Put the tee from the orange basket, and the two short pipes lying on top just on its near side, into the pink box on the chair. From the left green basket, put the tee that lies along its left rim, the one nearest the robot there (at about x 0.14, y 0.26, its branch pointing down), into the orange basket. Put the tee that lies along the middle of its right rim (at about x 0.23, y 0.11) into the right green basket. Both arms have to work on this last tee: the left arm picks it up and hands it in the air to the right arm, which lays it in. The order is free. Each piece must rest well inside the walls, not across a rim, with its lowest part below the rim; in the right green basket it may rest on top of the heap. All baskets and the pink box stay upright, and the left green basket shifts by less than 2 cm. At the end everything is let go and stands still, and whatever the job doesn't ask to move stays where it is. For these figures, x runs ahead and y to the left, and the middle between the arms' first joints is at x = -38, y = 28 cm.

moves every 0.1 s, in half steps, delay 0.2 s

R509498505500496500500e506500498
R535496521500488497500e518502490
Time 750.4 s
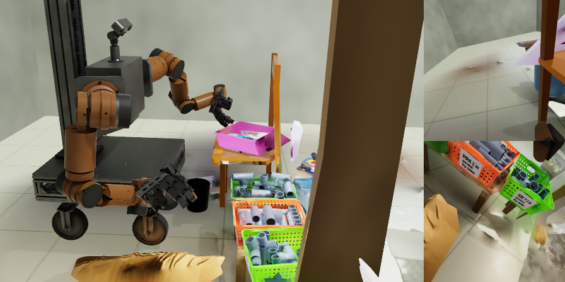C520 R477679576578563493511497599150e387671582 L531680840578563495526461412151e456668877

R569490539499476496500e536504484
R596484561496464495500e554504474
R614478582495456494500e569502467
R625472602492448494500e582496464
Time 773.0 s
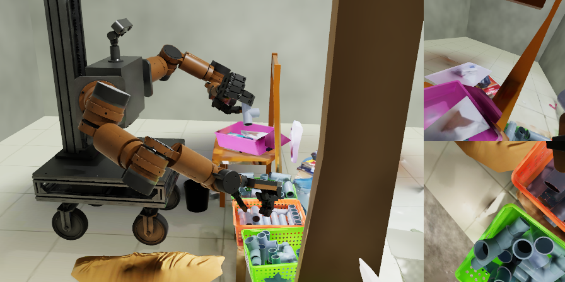C520 R541707613483598487402483505058e456616542 L541625713580560491548428449036e502628846

L516528529512506540500e507480525
L506524536514508543500e507480528
L492518540511508548500e508476529
L485510548511508548500e507472531
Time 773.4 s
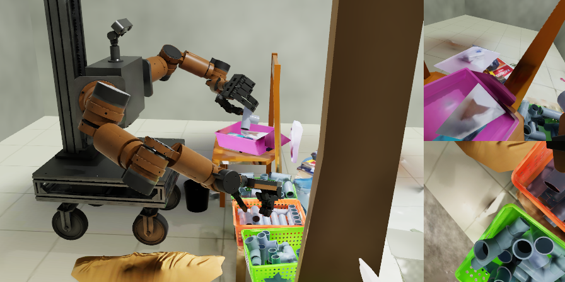C520 R541707613483598487402483505058e456616542 L543632718556583493564452440035e504624851

L475500552511508545500e506474529
L470492548509508539500e503478526
L471488544508506532500e502480522
L475488536506504526500e503484516
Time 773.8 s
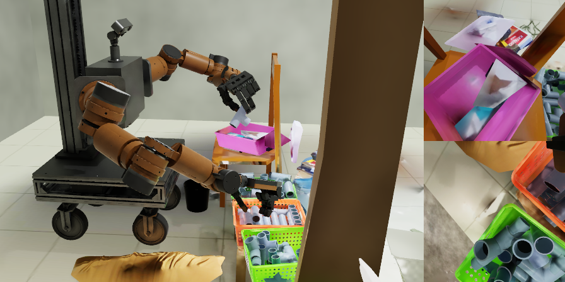C520 R541707613483598487402483505058e456616542 L537633729523597498571482432035e505620857

L488490520503502513500e500492510
L497496505e500498503
hold
hold
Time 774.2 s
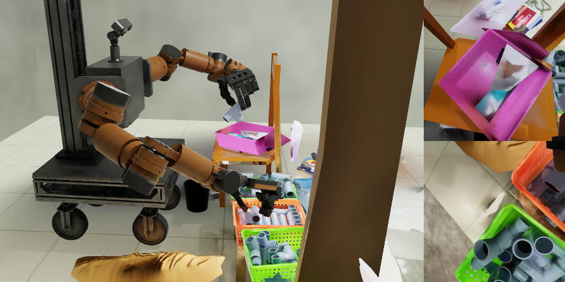C520 R541707613483598487402483505058e456616542 L533632734510599501572493430035e505617859

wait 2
L509510514504500499500e499500506
L531532547514498501500e498494517
L554554588525496505500e497486531
L566562622532496507500e495478541
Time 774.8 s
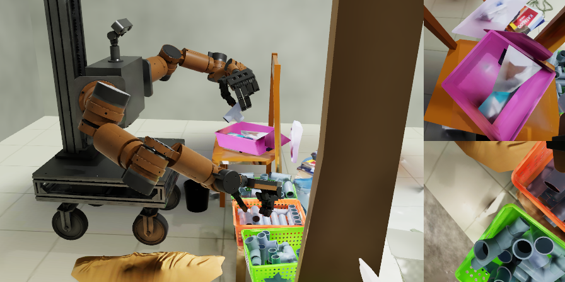C520 R541707613483598487402483505058e456616542 L536635739510599506572497430035e505616862

L563556643532498510500e493474545
L551544647529500513500e491474546
L535530634524500511500e490476539
L522514606516500507500e491480533
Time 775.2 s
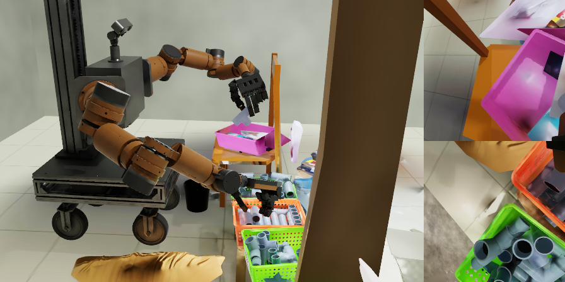C520 R541707613483598487402483505058e456616542 L549648769503595531571519433035e503612870

L512506565508500506500e494488521
L503502523e498496507
hold
hold
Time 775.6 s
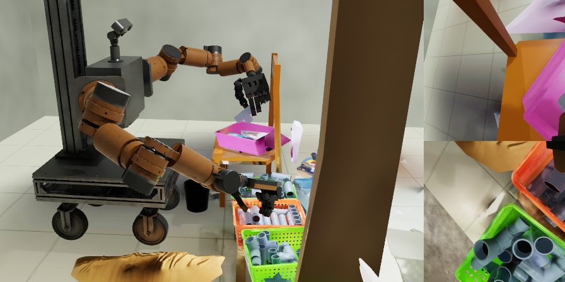C520 R541707613483598487402483505058e456616542 L552650784499592538570528434035e502609875

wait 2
R500500500500500500490 L502512499500500497500
R500500500500500500490 L502524499
L500528500
L500518500
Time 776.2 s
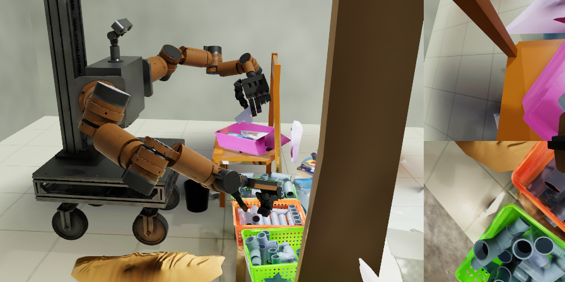C520 R541707613483598487402483505048e456616542 L552652784500592538571527434035e502610876

Re489514496 L500518500499502498500
Re489516496 L500524500
L500528500
L500528500
